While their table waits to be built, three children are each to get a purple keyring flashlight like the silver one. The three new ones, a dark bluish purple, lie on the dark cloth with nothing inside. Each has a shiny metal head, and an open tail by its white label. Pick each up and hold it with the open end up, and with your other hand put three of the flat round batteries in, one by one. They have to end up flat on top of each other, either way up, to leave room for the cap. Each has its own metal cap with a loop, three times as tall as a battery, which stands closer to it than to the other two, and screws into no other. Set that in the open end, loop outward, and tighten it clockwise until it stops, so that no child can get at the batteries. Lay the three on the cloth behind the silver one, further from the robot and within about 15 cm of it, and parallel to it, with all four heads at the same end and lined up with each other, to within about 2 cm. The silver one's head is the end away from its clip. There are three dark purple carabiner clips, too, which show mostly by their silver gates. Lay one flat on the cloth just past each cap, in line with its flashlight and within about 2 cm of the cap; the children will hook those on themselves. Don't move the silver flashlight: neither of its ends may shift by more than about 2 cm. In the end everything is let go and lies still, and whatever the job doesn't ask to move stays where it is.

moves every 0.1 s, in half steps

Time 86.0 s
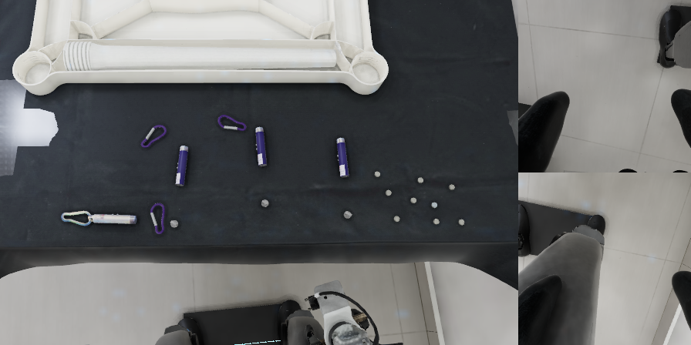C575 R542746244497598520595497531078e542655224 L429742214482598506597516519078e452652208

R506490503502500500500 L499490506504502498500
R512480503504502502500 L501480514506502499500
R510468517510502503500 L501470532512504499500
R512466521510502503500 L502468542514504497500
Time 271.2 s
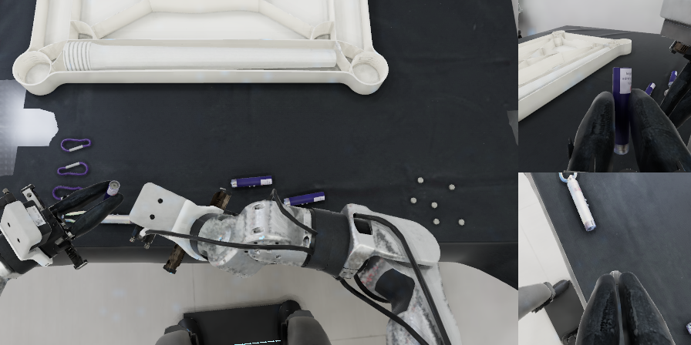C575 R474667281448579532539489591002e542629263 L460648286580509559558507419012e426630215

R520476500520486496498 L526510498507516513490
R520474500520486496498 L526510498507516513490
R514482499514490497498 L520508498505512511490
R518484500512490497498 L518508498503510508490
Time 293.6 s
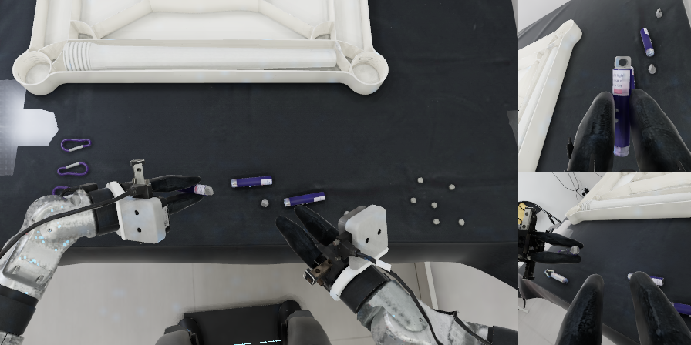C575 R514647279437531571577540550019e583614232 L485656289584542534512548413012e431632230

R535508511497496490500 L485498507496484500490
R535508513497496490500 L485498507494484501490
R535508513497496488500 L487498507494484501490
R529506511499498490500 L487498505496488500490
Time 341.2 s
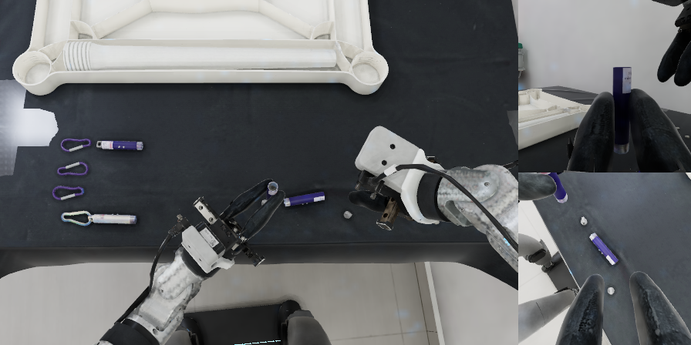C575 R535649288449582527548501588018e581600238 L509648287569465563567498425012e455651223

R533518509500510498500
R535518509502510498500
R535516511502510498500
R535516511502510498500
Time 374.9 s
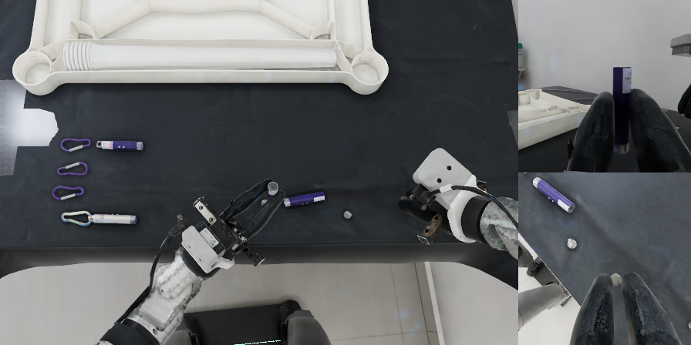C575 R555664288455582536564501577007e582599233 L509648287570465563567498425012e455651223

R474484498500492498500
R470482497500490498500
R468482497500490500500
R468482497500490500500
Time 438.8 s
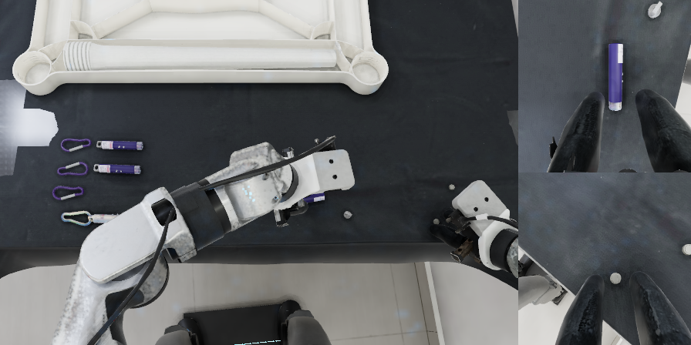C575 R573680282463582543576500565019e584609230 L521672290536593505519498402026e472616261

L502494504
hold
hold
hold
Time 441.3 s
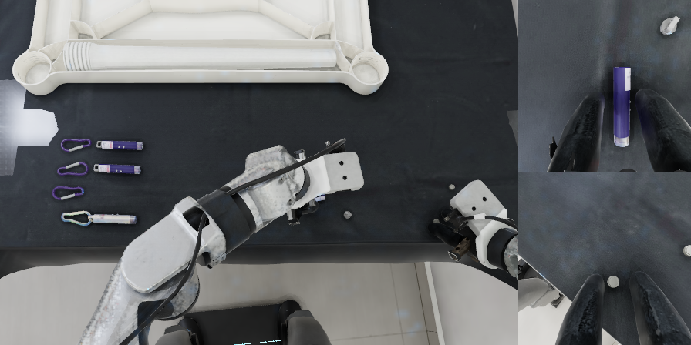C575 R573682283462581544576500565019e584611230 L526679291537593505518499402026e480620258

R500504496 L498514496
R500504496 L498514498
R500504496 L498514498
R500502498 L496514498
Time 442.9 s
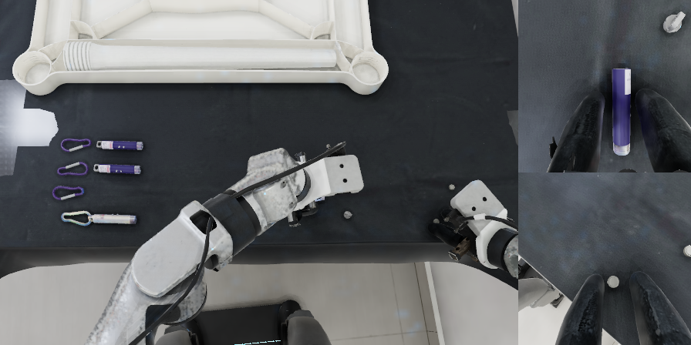C575 R573682283462581544576500565019e584611230 L526682291536593505517498401026e481621257

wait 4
R500500496
R501498494
R499498494
R501500492
R503502494
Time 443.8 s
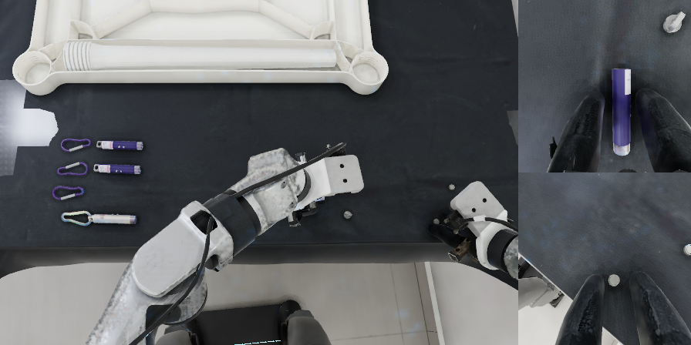C575 R573682283463581545576499565019e584611230 L526682291536593505517498401026e482621257

R504502496
R504502496
R500502496
R498502496
R498502496
R500502496
R500502496
R500502496
R500502496
R502502496
R502502498
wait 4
R500500498498500500488 L500500500500502500484
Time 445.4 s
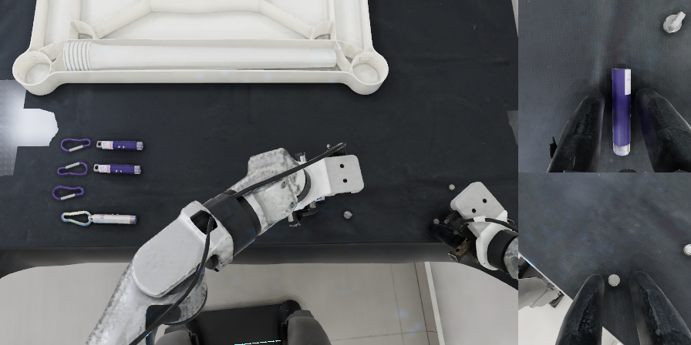C575 R573682283462581544576499565016e584611230 L526682291536593505517499401023e482621257

R500500498498500500488 L500500500500502500484
R502500500500500498494 L500500498500500500490
hold
hold
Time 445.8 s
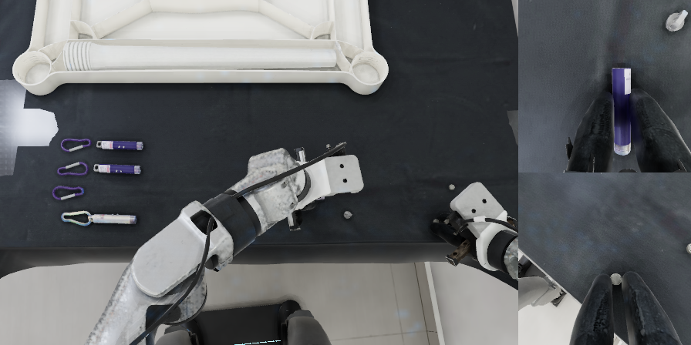C575 R573682282462582544576500565007e584610230 L526682291536593505517499401012e481621257

hold
L500500498498500498488
L500500498498500498488
L500500500500500500489
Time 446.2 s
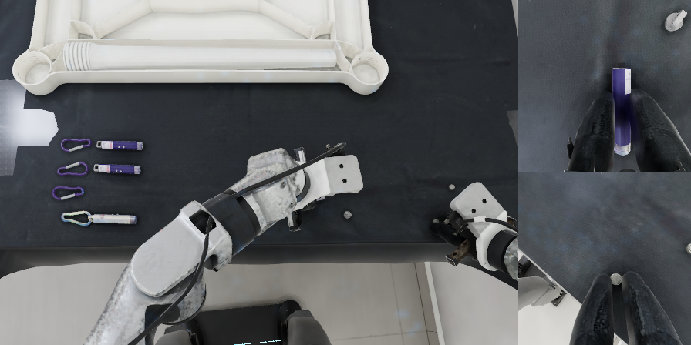C575 R573682282462582544576500565007e584610230 L526682291536593505517499401012e481621258

L500500500500500500489
L500500500500500500489
R502494502 L500494500
R502488502 L500488500
R502476502 L500478500
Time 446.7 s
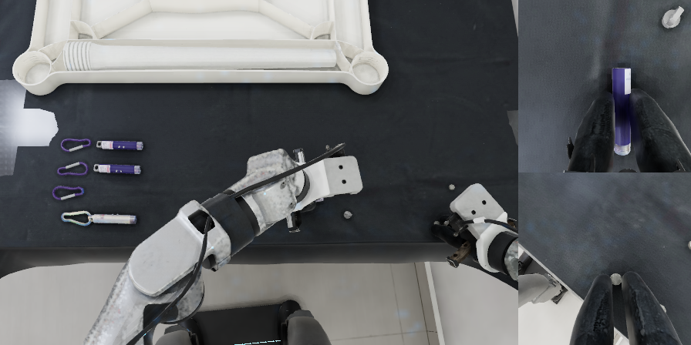C575 R574682281463583542576500565007e584609230 L525681290535593504517498401012e481620258

R499466506 L504466504
R495456514506500503500 L505458507
R492458523512500503500 L505466507
R492468525512498503500 L504478504
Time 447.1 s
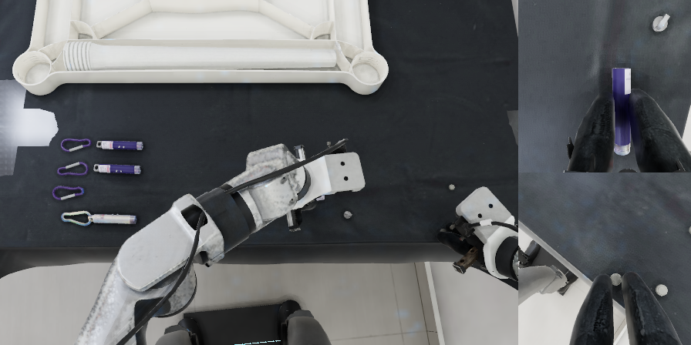C575 R574679278464585539576503565007e584605229 L525677290535593503517497401012e479618259

R491476527512498503500 L505486507
R495476530514498501500 L505488509
R495478530514498501500 L505488509
R495478530514498501500 L505488509
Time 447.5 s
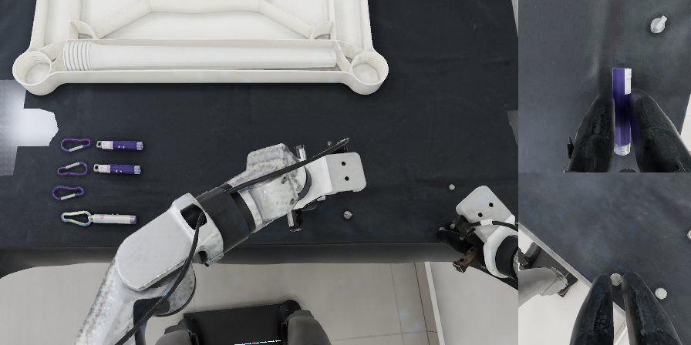C575 R574678279463584540576502565007e584605229 L525676290536593504516498401012e479618259

R496482522510498501500 L503492506
R499488514506500501500 L502496504
R499494508
R499496506
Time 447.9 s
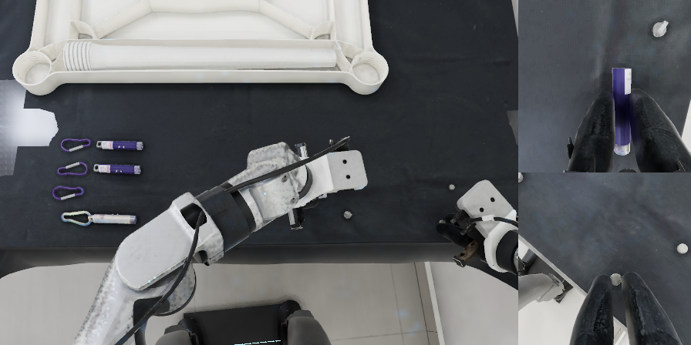C575 R573677281463582543576500565007e584604230 L526676291536593504517498401012e479618259

hold
hold
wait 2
L498488500503496492490
L494476499504494482490
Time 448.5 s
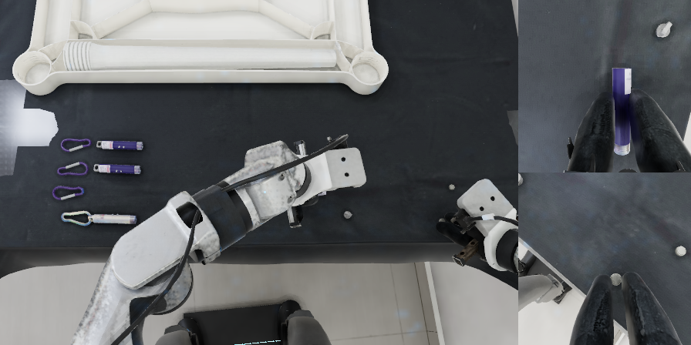C575 R573676282463582543576500565007e584604230 L525675292538592507518500402012e477618260

L495468493504492476490
L503472486502496480490
L507470487504496478490
L505468488504496476490
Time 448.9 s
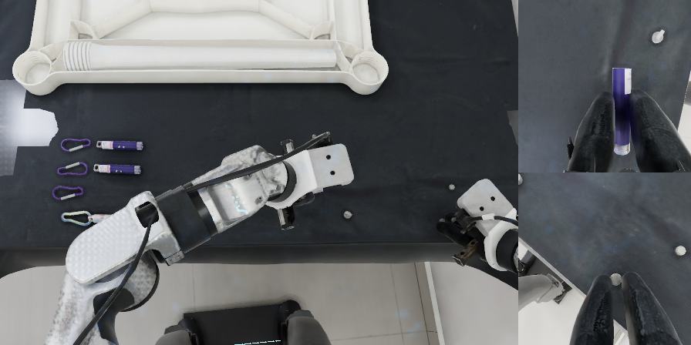C575 R573676282463582543576500565007e584604230 L523670292548587511523500403012e467619260

L499464492504494474490
L503468492504496478490
L503468490504494476490
L501468490507492473490
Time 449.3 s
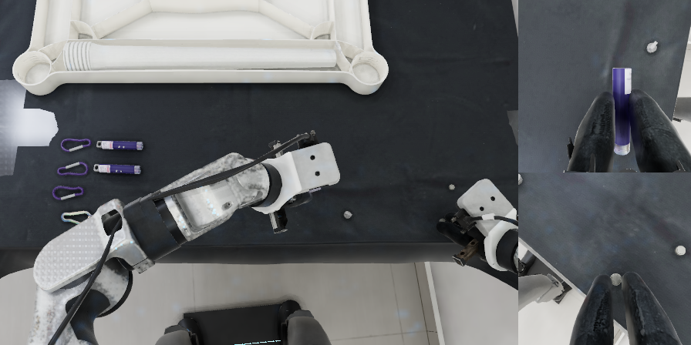C575 R573676282463582543576500565007e584604230 L522666291557581515526500404012e460622259

L499464492507492471490
L501458494509492465490
L501456494512490461490
L503466494511492469490
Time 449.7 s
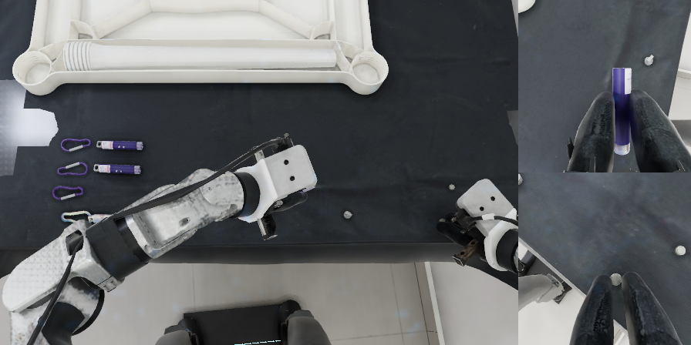C575 R573676282463582543576500565007e584604230 L520661290570568524534499406012e451627253

L503466494513492469490
L498466496515490465490
L490466495518486460490
L494462495520486456490
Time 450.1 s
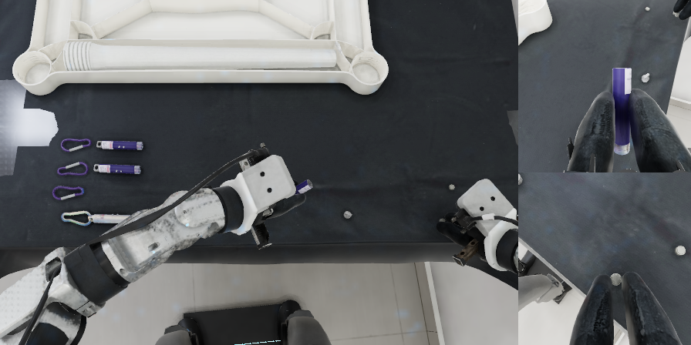C575 R573676282463582543576500565007e584604230 L519658289579551534541497409012e446633246

L492462497524486456490
L490462499526486458490
R490494499500496500500 L492468499521490470490
R480488500500494500500 L496474500516494479490
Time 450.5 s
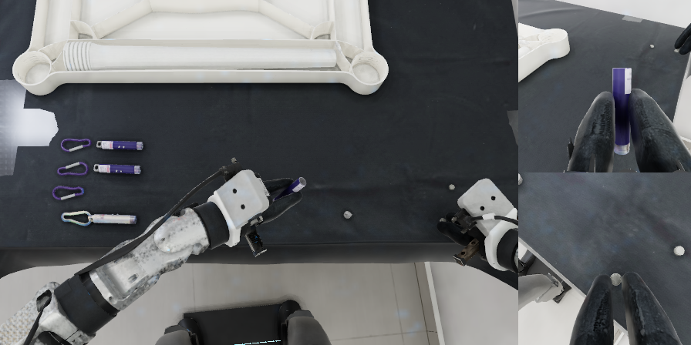C575 R573676282463582543575500566007e584604230 L517654289584530545548498412012e442638238

R470482499500492500500 L498482498511496487490
R466482499500492502500 L498490496507496489490
R466482499500490502500 L499492494507496489490
R466484501500490502500 L499492494507496489490
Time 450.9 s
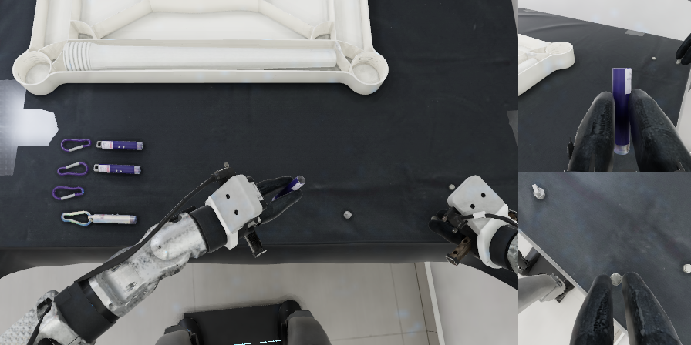C575 R568672282461582541572500569007e584600230 L516652289585522548550499413012e442640235

R466484501500490502500 L496494496507496489490
R466484499500492500500 L496494496505496488490
R474488498500494500500 L498496496503498492490
R474488498500494502500 L499496494505498492490
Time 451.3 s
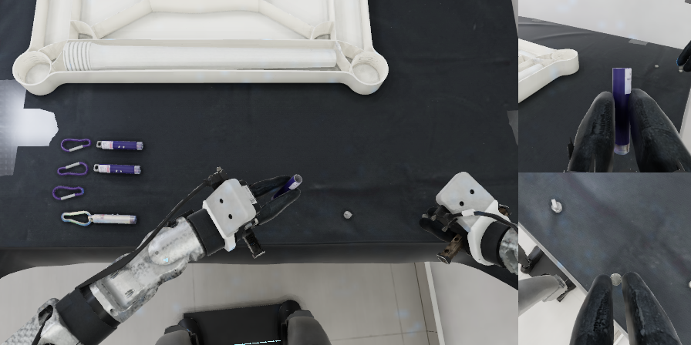C575 R564670282459582539569499572007e583598230 L516651289584516551552499415012e442641233

R472486499500492502500 L499496494505498492490
R468482501500492502500 L499496494505498490490
R466482501498492502500 L499496494505498490490
R466484499498492502500 L497496492505498488490
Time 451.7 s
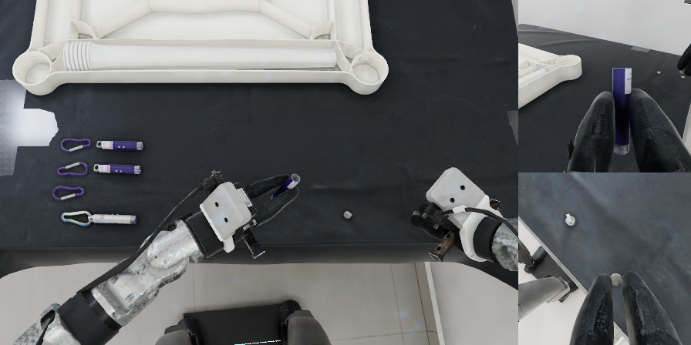C575 R559667283458582538566500575007e583596231 L515651289584511553554499416012e443642232

R466482499500490500500 L497496492507498489490
R466482497500490500500 L499494492507498489490
R466482499500490500500 L499494492507496491490
R474488498500494502500 L499498492505498492490
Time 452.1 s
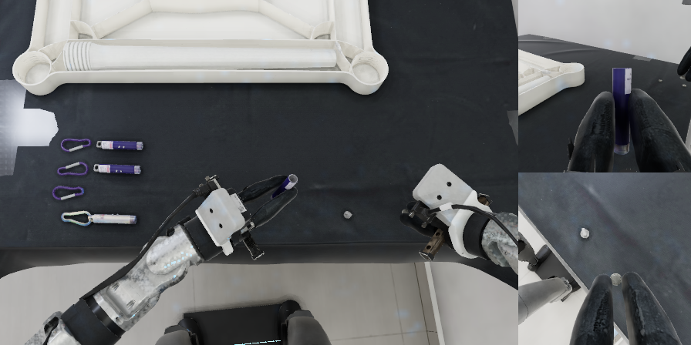C575 R555664283456582536562499578007e582595231 L514650289583504555555499417012e444644230

R474488500500494502500 L499498492505498492490
R472486499500492502500 L499498494505498492490
R468482501500490500500 L499498492505498490490
R466482499498490502500 L499498490505498490490
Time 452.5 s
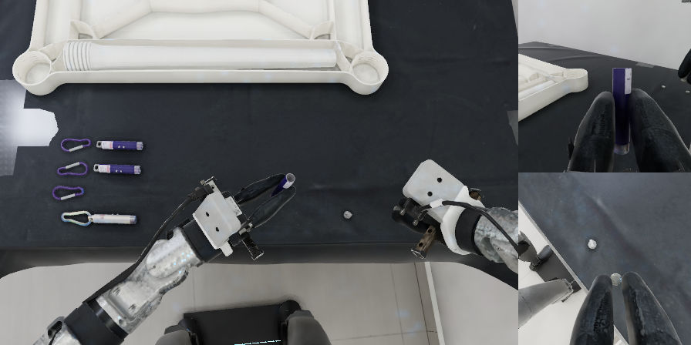C575 R551661283455582535560499580007e582594231 L514649289582499557557500418012e444645228

R464482499498490502500 L497498490505498490490
R464484497500490502500 L497498490505498490490
R464484497500490500500 L499498490505498490490
R464482499500490500500 L499498490507498491490
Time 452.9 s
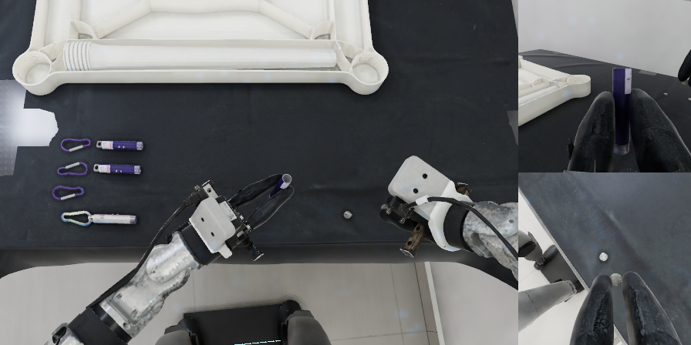C575 R545658283453582532556500583007e582595231 L513649289580493559559499419012e446646227

R474488500500492500500 L501498490505498492490
R476488498500492500500 L499500490505498492490
R472486497500490500500 L499500490505498492490
R466482499500488502500 L499500490505498490490
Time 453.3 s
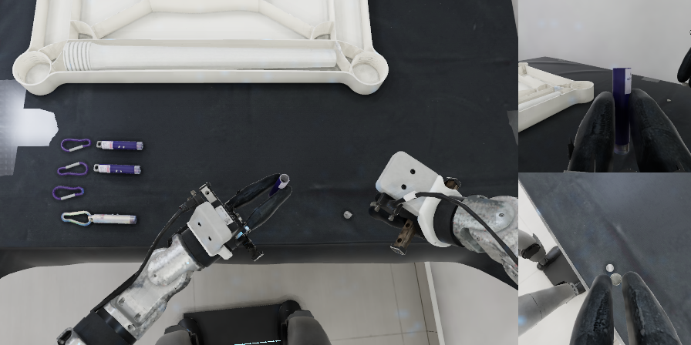C575 R541655283452582530553500585007e582597232 L512648289579487561561500421012e447647226

R466482499500490502500 L499500488505498490490
R468484499500490500500 L499500488505498490490
R468482497500490500500 L499500488507498491490
R468484497500490498500 L499498490507500491490
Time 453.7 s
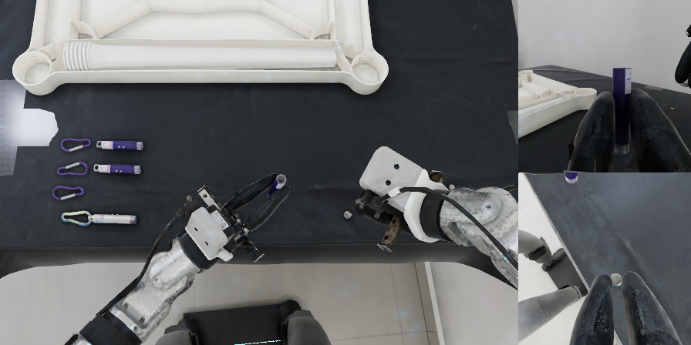C575 R536652284449582527548501587007e582600234 L511648289576481562563500422012e449649225

R470482497500490498500 L499500488505500490490
R476490498500492498500 L501502488503500494490
R480490498500492498500 L501502488503498494490
R476488500500490500500 L501502488505498492490
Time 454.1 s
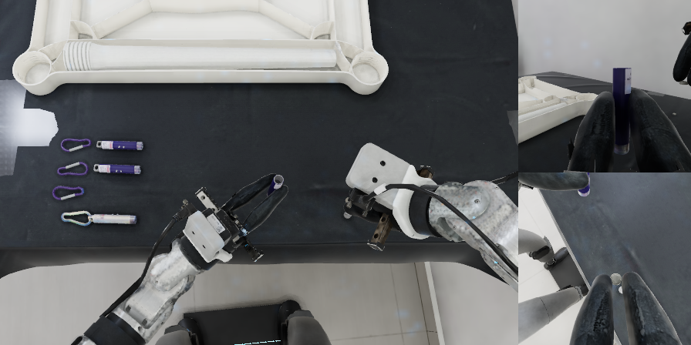C575 R532649284449582525545501589007e582603237 L510647289575476562564500423012e450649224

R468482499502488500500 L499502488505498490490
R470486497500490498500 L499500488505498490490
R470488495498490498500 L501500486505500490490
R470488497498490498500 L501500488507498491490
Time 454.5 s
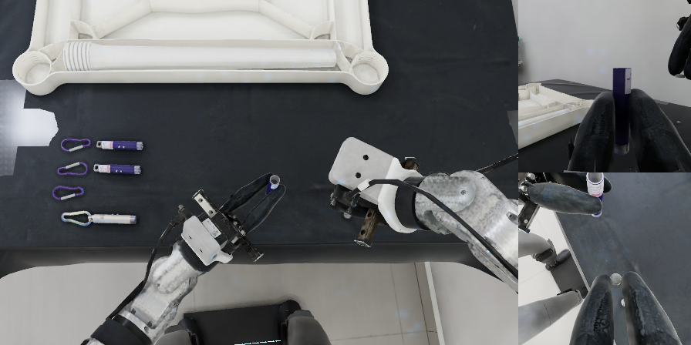C575 R526645284447582523540500592007e580605241 L509647289572470563566499425012e452650224

R470488497498490500500 L501502488507498493490
R474488498500492498500 L501502486505500492490
R480492498500494498500 L501504486503500494490
R480494498 L503504486
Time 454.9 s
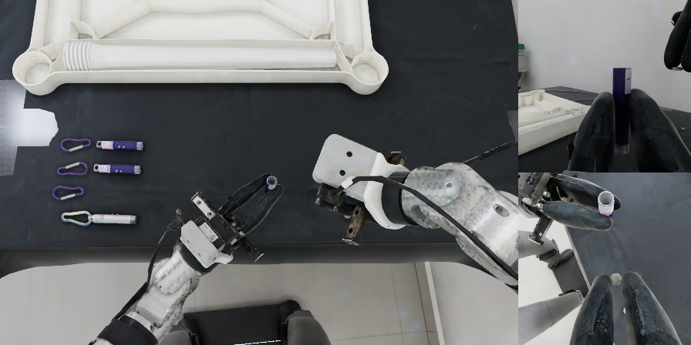C575 R523643284447582521536500593007e578606246 L509647289569466563568500426012e454651224

R478496500500494500500 L505504488
R474496502500494500500 L505504488
R476496502 L507504489
R480498504 L507502491
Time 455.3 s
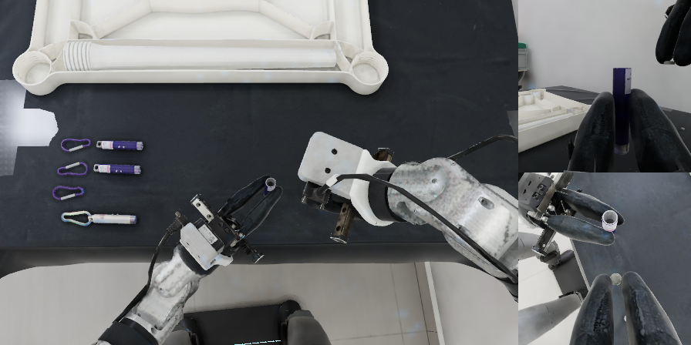C575 R519642284447582519534500594007e576607249 L509647288569466564568499426012e455651223

R482496502500496500500 L507500493
R482496502 L505498494
R482496502 L502500496
R482498502
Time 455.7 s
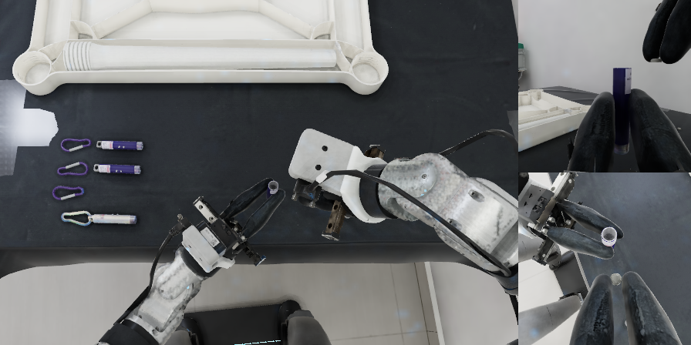C575 R517642285446582519533500594007e574608251 L509647287569465563567499426012e455651223

R484496502
R486496501500496500500
R486496501e493488507
R486498501e495488506
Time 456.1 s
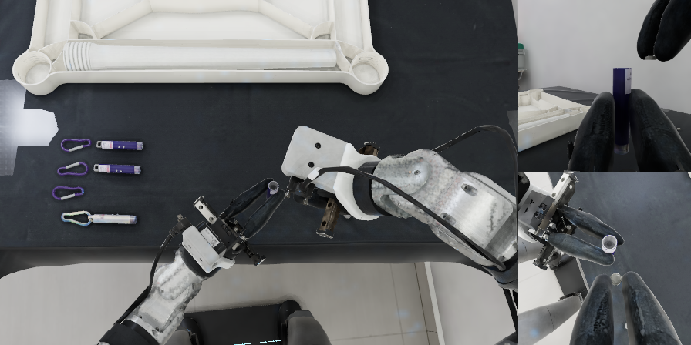C575 R515641285447583518533500595007e573607253 L509647287569465563567499426012e455651223

R486498501
R486500501
R486498501
R486496501
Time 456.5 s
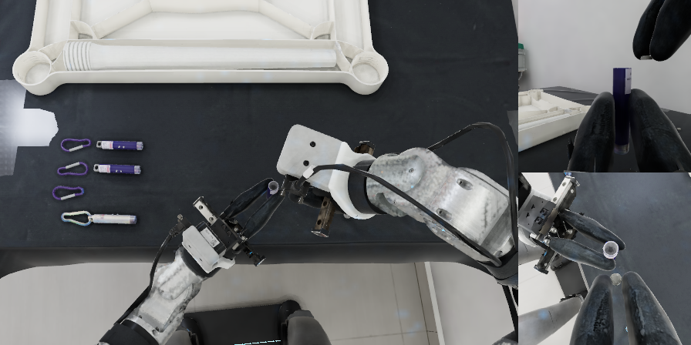C575 R514641285447583518533501595007e572607253 L509647287569465563567499426012e455651223

R488496501502496500500
R488496501
R488496501
R488496501e496488504
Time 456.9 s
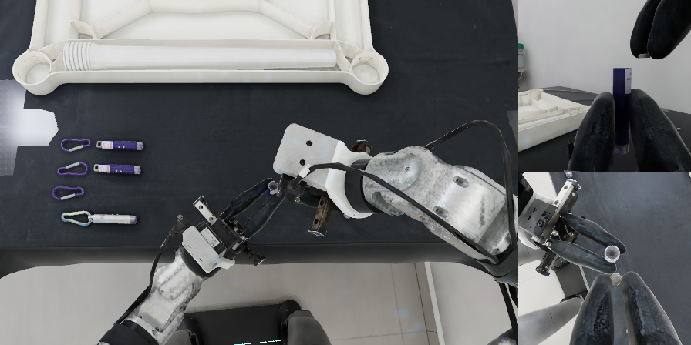C575 R513641285447583518532501595007e572606254 L509647287569465563567499426012e455651223

R488496501e496488504
R486498499502496502500
R486498499
R486496501502494502500
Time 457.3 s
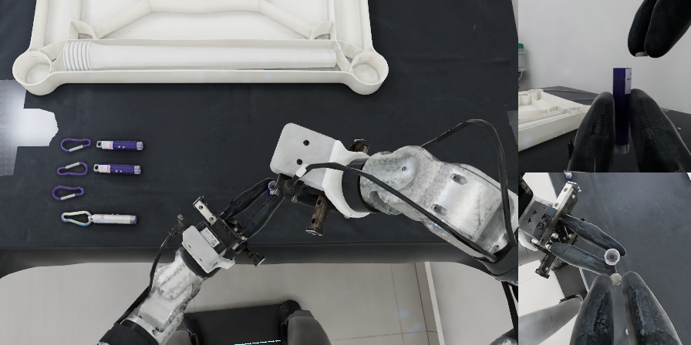C575 R513641285447583518532500595007e571605254 L509647287569465563567499426012e455651223

R488496501
R490496501
R492496503
R490496501
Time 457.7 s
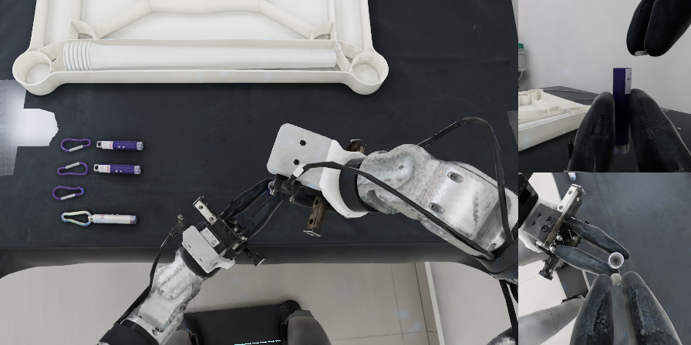C575 R512640285446583516530501595007e571605255 L509647287569465563567499426012e455651223

R494498501
R496498502
hold
hold
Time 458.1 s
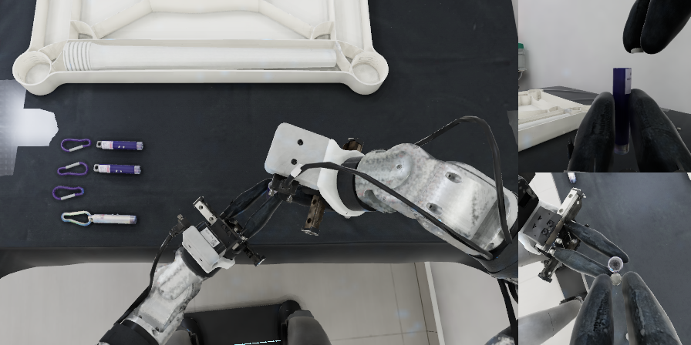C575 R511640285446582517530500595007e571605255 L509647287569465563567499426012e455651223

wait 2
R498502500
R496502502
R494504501
R496504504
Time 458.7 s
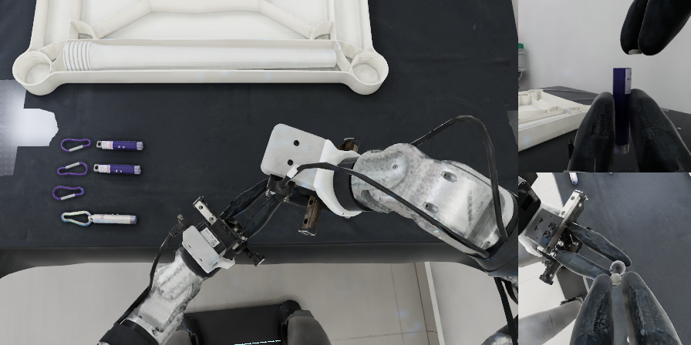C575 R510640285445582516529501596007e570605256 L509647287569465563567499426012e455651223

R496502504
R496502504
R498502504
R498504502
